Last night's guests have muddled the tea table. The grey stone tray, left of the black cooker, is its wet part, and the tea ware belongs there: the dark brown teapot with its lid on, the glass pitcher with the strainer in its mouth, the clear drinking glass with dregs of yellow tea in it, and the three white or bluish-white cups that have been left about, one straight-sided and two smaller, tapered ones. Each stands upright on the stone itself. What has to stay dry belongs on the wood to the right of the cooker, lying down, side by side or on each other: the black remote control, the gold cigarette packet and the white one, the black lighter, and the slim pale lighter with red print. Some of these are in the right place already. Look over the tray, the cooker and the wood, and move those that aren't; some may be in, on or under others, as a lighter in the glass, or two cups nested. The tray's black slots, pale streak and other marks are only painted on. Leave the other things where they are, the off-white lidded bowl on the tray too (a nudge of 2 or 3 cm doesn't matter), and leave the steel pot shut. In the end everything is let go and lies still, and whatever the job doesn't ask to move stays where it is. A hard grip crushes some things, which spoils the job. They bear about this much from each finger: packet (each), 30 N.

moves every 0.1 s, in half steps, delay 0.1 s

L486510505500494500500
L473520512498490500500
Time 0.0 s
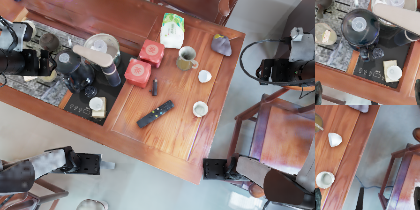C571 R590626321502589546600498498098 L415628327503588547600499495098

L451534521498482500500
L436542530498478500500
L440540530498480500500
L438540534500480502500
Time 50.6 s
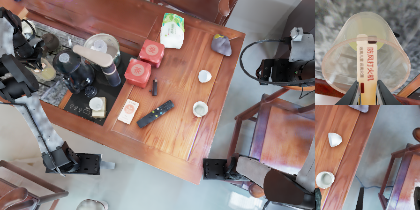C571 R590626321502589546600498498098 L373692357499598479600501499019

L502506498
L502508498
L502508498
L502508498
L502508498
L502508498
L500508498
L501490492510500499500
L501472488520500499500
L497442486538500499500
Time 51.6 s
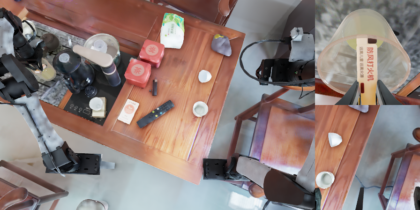C571 R590626321502589546600498498098 L374693355501597476600499499019

L488410505560500504500
L487394509559500506500
L491392517549504507500
L517404513536510506500
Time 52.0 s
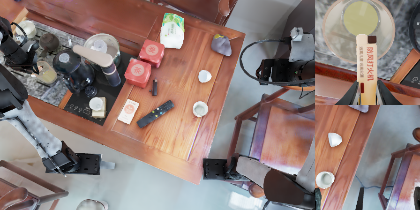C571 R590626321502589546600498498098 L375681348502600492600498501019

L542420491526512500500
L559430476520516501500
L568432473522518501500
L565440476520518501500
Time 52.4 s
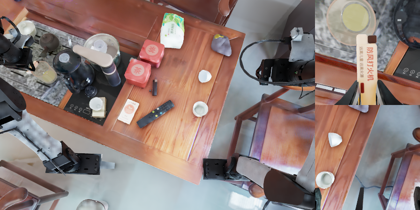C571 R590626321502589546600498498098 L381670344501600501600499496019

L565452476520518499500
L567458480522520499500
L569466477520522499500
L573468483524526498500
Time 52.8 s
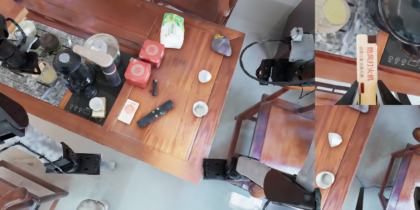C571 R590626321502589546600498498098 L392663337502600504599499487019

L575474489528528498500
L576480493528528496500
L580488499528532496500
L581494507530534494500
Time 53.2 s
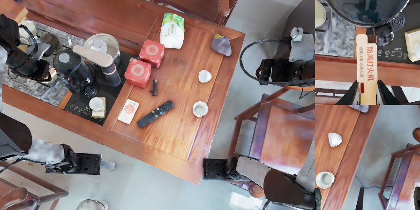C571 R590626321502589546600498498098 L405660330505600508596498474019

L577500511530534494500
L577504515530534492500
L581506519532536492500
L574506521529534490500
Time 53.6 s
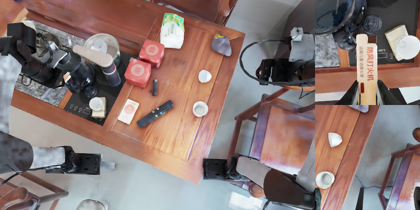C571 R590626321502589546600498498098 L417661326509599512591497459019

L578504521529534490500
L582504523529536488500
L578504523527534488500
L580504523527534486500
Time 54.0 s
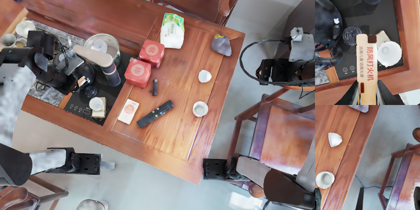C571 R590626321502589546600498498098 L430664324515598515581496441019

L584506522527534486500
L584506520525534486500
L588508520525534486500
L588510524525534484500
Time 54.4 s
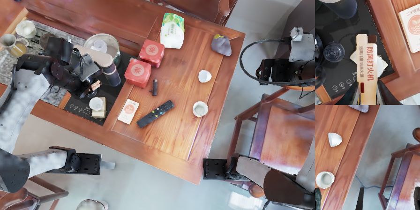C571 R590626321502589546600498498098 L442668322522597515569496428019

L590514522523534484500
L594518524521534485500
L596522526519532485500
L596528526517532485500
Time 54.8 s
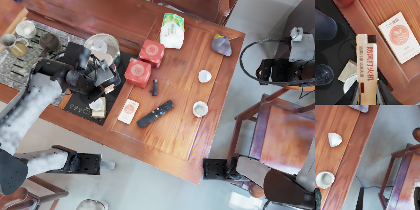C571 R590626321502589546600498498098 L454671321527595514556496417019

L596530524517530485500
L598530524517528485500
L598530524517526485500
L598534524515524485500
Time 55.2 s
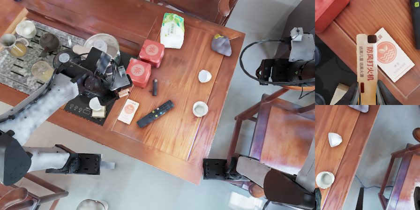C571 R590626321502589546600498498098 L467678320531595510542496409019

L598536524513522485500
L598536522511522487500
L598538522511520487500
L598534526513518485500
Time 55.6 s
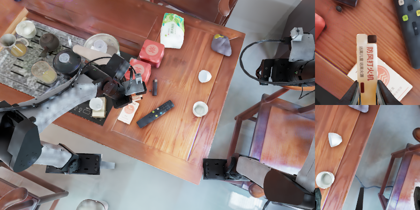C571 R590626321502589546600498498098 L478686318531595505530495405019

L584516532515512483500
L578512535517508481500
L571510535517506481500
L562506534515504483500
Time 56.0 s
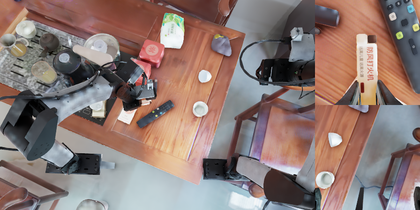C571 R590626321502589546600498498098 L486693317531595502522495403019

L554510530513504483500
L548508531513502483500
L544504531513502483500
L538506528511502485500
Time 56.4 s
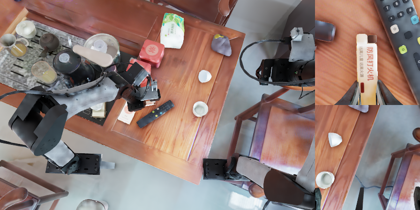C571 R590626321502589546600498498098 L490697318532595503520496402019

L532508524511500485500
L530506522509500485500
L527508520509500487500
L525512516507500487500
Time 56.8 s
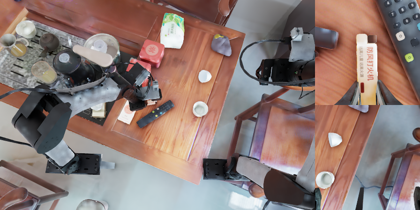C571 R590626321502589546600498498098 L491698320534594504519497402019

L523512514507500489500
L521512513507500489500
L521508513507500489500
L521508515507500489500
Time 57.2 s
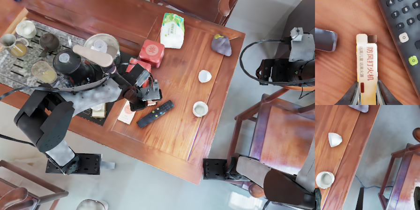C571 R590626321502589546600498498098 L492700320534594504519498402019

L521506515507500489500
L521506515507500489500
L519502513505500490500
L519502513505500490500
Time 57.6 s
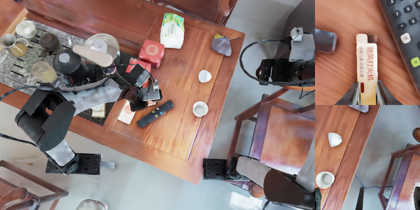C571 R590626321502589546600498498098 L492701320534594505519498402019

L519502513505500490525
L519502513505500490525
L519500511505500490516
L515498509505500492500
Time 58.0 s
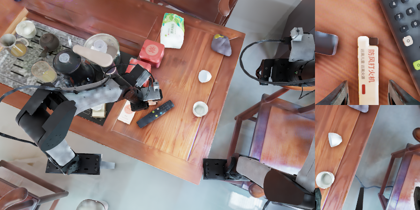C571 R590626321502589546600498498098 L493701320535593505519498402043

L511496507504500494500
L508496503
L504498502
hold
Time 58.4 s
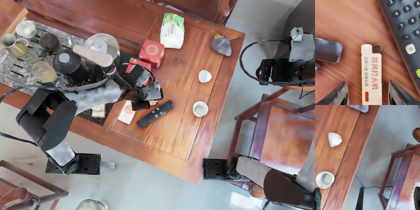C571 R590626321502589546600498498098 L494701322538592507519500402043

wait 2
L492482497
L484466495
L474440494
L470412494502498500500
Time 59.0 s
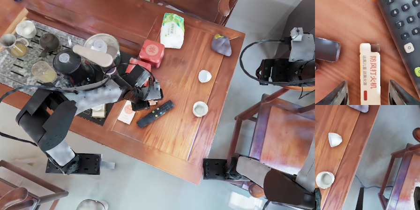C571 R590626321502589546600498498098 L494701321538592506519499402043

L491392491
L511386491502496500500
L547394485502496502505
L566408474498494506505
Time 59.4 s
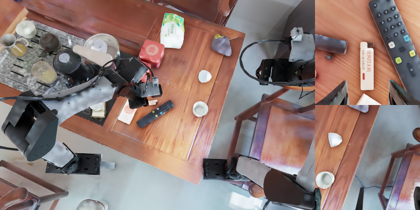C571 R590626321502589546600498498098 L494687320539592507520499402044

L572430471499488508519
L567454480497482510516
L557478486495476514509
L558490492497474514517
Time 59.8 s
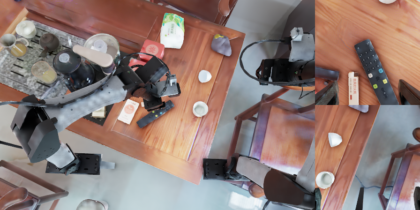C571 R590626321502589546600498498098 L510675315540591508521499402063

L564490496499472512517
L568492497501472510509
L570496499501474510511
L570502501503476510511
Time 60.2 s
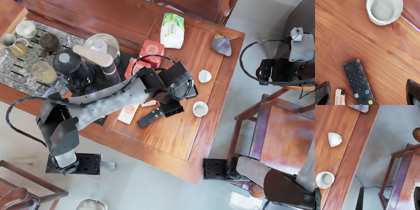C571 R590626321502589546600498498098 L523675312536593509529498404082

L568504501503478510506
L566512502503480508500
L560514504503484508500
L547512507503488508500
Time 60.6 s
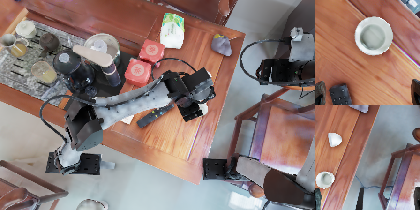C571 R590626321502589546600498498098 L538677310534593510536497407090

L535514510505490508500
L523514509505492508500
L519514509504494506500
L511508509504496506500
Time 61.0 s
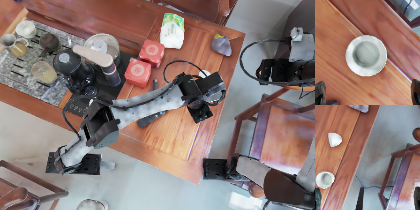C571 R590626321502589546600498498098 L545681310532594511539497408090

L507508512504496506500
L503508512506496504500
L505508512506498504500
L505510512506498504500
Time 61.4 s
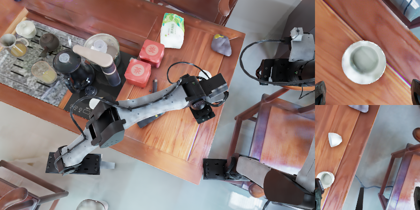C571 R590626321502589546600498498098 L547683310531594510539497408090

L507514512506498504500
L507514514506498502500
L509506515508498499500
L509500515508498499500
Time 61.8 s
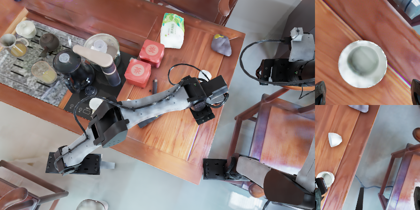C571 R590626321502589546600498498098 L548686310530595510539497408090

L507498514508498499500
L505498514506498500500
L505494514508498499500
L503494514508498499500
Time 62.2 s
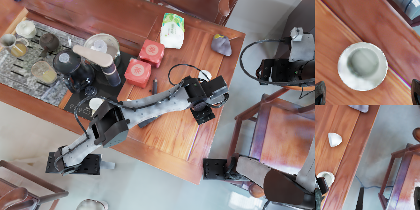C571 R590626321502589546600498498098 L548687310530595510539497408090

L503494514508498499500
L503494512506498500500
L505494508
L502496506
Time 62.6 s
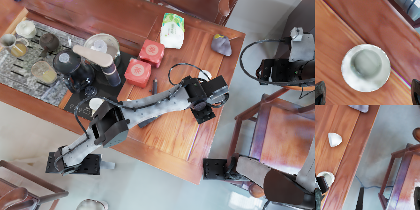C571 R590626321502589546600498498098 L548686311530595512540499408090

hold
L496502500
L498504498
L498502498
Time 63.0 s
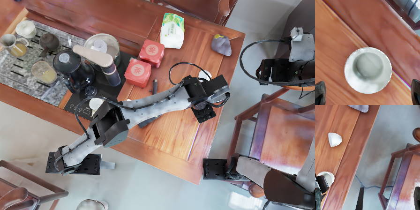C571 R590626321502589546600498498098 L549686312530594513540500408090

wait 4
L500518500
L500534500
L506552502
L512566505
L514560505500500500495
L514548505500500498495
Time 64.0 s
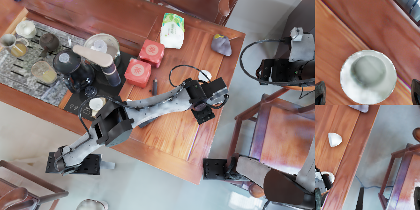C571 R590626321502589546600498498098 L549692312529595513540500408089

L510530505500500498494
L510520503502500496494
L506514504500500498494
L504510502500500498494
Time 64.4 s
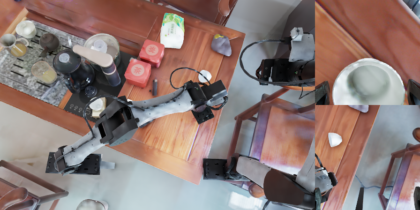C571 R590626321502589546600498498098 L551697313529595513540500408081

L502508500500500498494
L502506500500500498494
L502504500500500498494
L500506500500500500494
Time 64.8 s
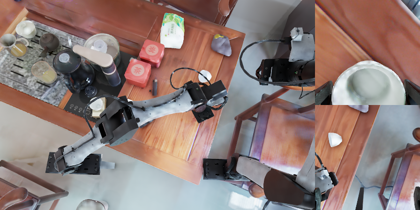C571 R590626321502589546600498498098 L551697313530595513540500408073

L500506500500500500494
L498506498500500500494
L498504498500500500494
L498502500500500500494
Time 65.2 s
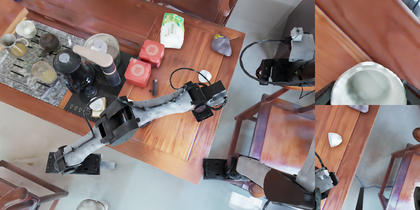C571 R590626321502589546600498498098 L551698313530595513540500408064

L502494502500500498494
L504492502500500498495
L502492502500500498495
L504480502500500498507
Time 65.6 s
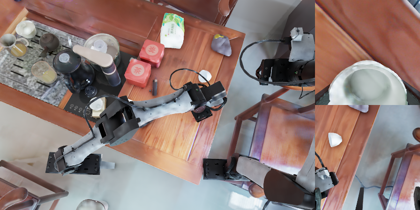C571 R590626321502589546600498498098 L551699313529595513540500408062

L508468503
L502446506
L495430508
L460438509500496502500
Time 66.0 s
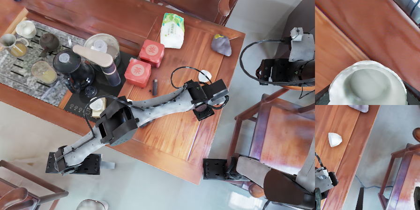C571 R590626321502589546600498498098 L552695313531594514540500408062

L432440509498496504500
L434442506
L433428519504494496500
L433424520505494492500
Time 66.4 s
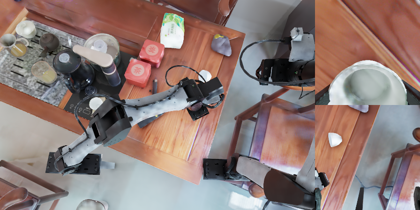C571 R590626321502589546600498498098 L544692313526596512542500409062

L441438514504496494500
L449440517505496492500
L459446519505496490500
L457454513503498492500
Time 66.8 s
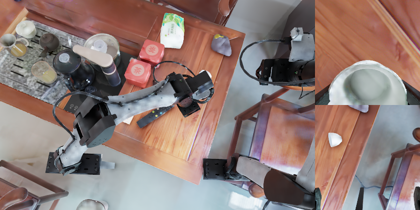C571 R590626321502589546600498498098 L534686315526596513546500411062

L463454515505498492500
L477454512505500492500
L481458509505502492500
L485460509505502492500
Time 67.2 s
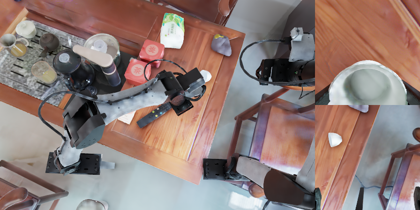C571 R590626321502589546600498498098 L528684316525596514548500413062

L480464507504502494500
L481462509504500494500
L481462509504500494500
L480462507504500494500
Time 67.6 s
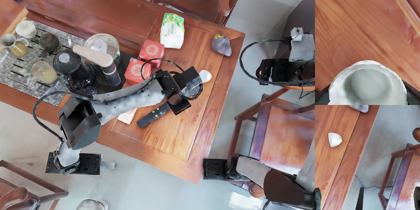C571 R590626321502589546600498498098 L525683316525596515549500413062

L484464507504502494500
L490466505503502492500
L494468504504502494500
L496470502504504494500
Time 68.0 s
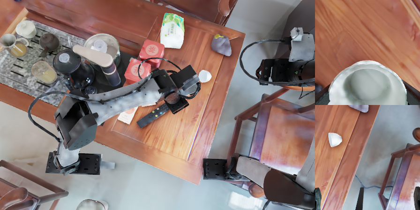C571 R590626321502589546600498498098 L524683317525596515550500413062

L498468504504504494500
L498468504504504494500
L498472504504502494500
L498480502
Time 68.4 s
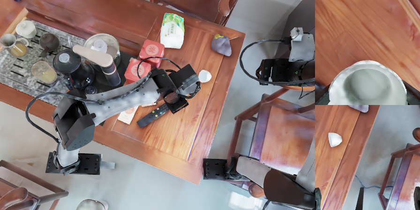C571 R590626321502589546600498498098 L523680317527595516549501413062

L498494500
L500504498
L498508498
L500506500
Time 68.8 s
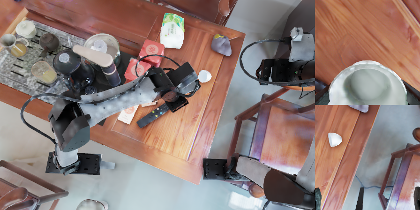C571 R590626321502589546600498498098 L523678317529594517549501413062

L500508500
L500506500
L500506500
L500506500
L500506500
L500506500
L500504500
hold
L482500503500498500500
L464494506500496500500
L439484510500492500500
L425458515502490496500
L433444515505492492500
